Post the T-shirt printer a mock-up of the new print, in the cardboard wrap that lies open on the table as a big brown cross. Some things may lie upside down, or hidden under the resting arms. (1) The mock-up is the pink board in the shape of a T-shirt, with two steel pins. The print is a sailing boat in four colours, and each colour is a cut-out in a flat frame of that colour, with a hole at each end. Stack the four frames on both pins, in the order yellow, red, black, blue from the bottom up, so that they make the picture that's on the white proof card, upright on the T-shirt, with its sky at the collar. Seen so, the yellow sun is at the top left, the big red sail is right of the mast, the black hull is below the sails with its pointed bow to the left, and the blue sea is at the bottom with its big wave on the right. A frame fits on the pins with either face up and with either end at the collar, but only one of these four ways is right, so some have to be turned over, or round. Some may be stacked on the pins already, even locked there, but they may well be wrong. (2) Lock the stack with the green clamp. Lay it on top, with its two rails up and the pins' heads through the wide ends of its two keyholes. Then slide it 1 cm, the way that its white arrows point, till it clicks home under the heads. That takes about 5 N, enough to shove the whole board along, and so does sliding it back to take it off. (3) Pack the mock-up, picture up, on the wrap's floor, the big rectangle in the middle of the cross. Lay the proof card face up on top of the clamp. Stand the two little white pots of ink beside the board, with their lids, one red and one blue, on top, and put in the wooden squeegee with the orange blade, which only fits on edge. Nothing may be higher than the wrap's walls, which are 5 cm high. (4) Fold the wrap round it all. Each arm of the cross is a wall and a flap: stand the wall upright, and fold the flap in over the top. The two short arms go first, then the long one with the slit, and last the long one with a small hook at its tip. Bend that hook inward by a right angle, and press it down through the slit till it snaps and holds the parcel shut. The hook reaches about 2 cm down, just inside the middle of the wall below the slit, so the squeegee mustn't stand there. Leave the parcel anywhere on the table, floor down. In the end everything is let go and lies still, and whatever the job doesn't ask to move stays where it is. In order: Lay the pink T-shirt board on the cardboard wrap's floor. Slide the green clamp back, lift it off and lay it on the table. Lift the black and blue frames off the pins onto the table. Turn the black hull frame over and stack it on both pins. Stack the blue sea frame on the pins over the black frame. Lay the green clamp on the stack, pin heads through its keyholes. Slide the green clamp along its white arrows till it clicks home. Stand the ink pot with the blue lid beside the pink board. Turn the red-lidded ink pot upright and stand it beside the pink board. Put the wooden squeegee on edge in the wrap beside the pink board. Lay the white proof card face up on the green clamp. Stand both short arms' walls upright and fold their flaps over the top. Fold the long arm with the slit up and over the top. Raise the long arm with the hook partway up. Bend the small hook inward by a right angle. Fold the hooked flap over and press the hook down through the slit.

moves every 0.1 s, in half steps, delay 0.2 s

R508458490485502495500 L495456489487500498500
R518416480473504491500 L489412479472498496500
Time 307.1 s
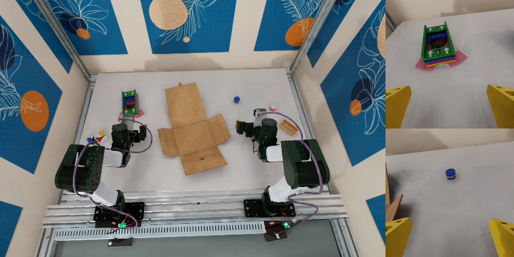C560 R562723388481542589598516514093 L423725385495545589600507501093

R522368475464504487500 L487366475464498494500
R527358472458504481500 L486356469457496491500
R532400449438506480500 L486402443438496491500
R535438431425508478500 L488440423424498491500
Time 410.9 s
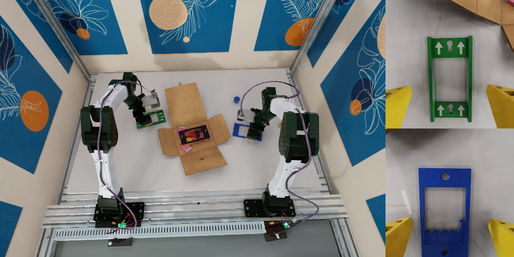C560 R563735383467594511523497597091 L441728402533594510529500404092

R497532483
R498528482
R497522483
R497518483
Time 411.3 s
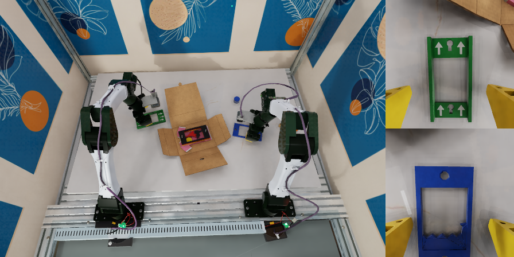C560 R563737383467594511523497597091 L441728402533594510529500404092

R497516480
R497516480494500501500
R496516479494500501500
R497512483
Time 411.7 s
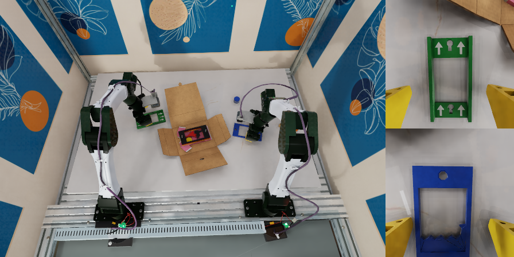C560 R563738383467594511523497597092 L441728402533594510529500404092

R498508489
R498502497
hold
hold
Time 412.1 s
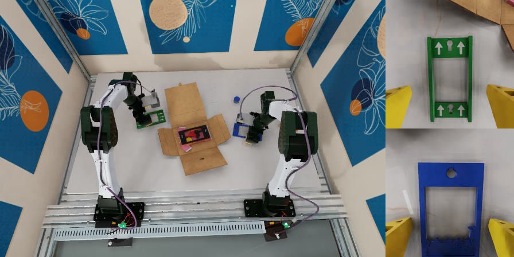C560 R562739381467594509523499597092 L441728402533594510529500404092

R499500498500500500469
R499500498500500500469
R500500500500498500485
R500500500500498500490
R500500500500498500490
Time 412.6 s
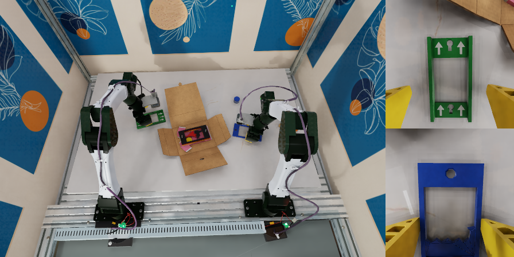C560 R562739381466594509523499597071 L441728402533594510529500404092

R500500500500500500490
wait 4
R500454500
R500406500
R494366501500498500490
R487332510504496500490
R473326505504492500490
R459334495500488500490
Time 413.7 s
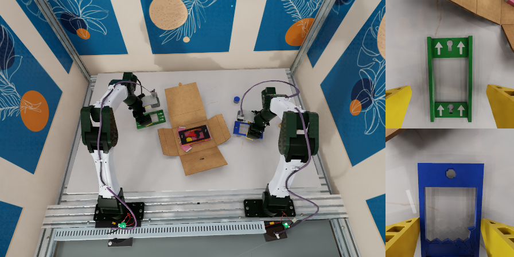C560 R562728383466594508523499597071 L441728402533594510529500404092

R439352486494486499490
R427364484493484500490
R412384484490482499490
R405408483487480498490
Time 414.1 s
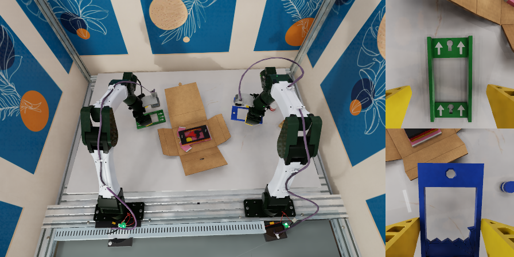C560 R553704388465593511514493599071 L441728402533594510529500404092

R410438480486482497490
R419450479489486497490
R429456480493488497490
R430462489499490498490
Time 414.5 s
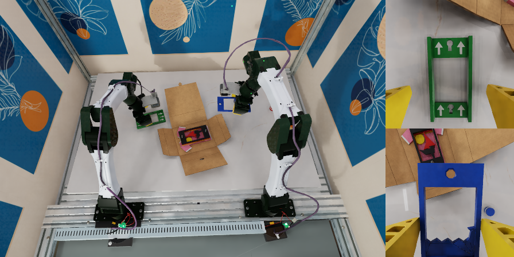C560 R536692389464593505501495600071 L441728402533594510529500404092

R426468494504488500490
R425476497506488501490
R425486490504488500490
R425494481502488499490
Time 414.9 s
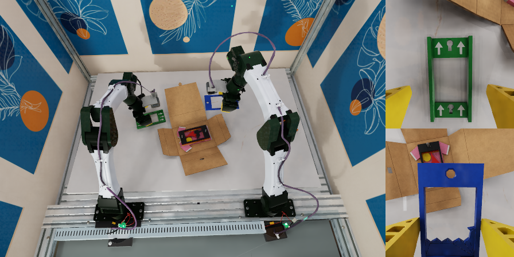C560 R523689389462593504492492599071 L441728402533594510529500404092

R426498475499488498490
R432510467495488496490
R441522459491490494490
R452530452489492490490
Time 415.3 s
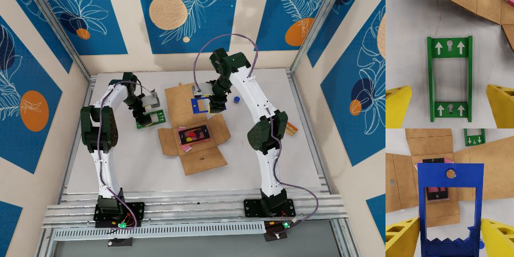C560 R511690387462592501484492598071 L441728402533594510529500404092

R458548458492492491490
R458560470496494493490
R460560480501494497490
R463550497511498503490
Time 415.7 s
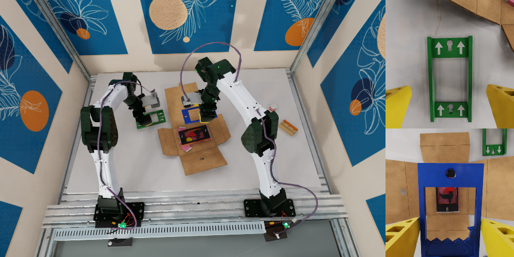C560 R502700377468594488475504597071 L441728402533594510529500404092

R468550506513498506490
R475548509516500507490
R477532516520500509490
R479520520521502511490
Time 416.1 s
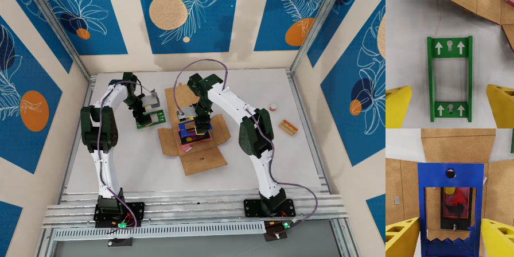C560 R498715374471594484473508596071 L441728402533594510529500404092

R482504520521502511490
R485494521518502510490
R485486518518502510490
R486482516517502508490
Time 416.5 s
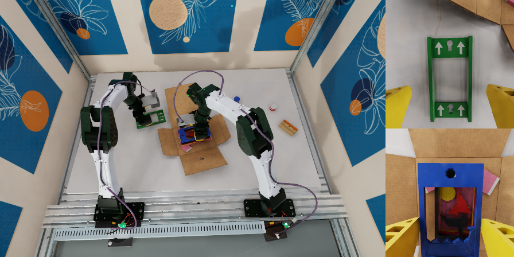C560 R497727374470594485472507596071 L441728402533594510529500404092

R491476512513502506490
R490478511512502504490
R494484509509502504490
R494488506509502504490
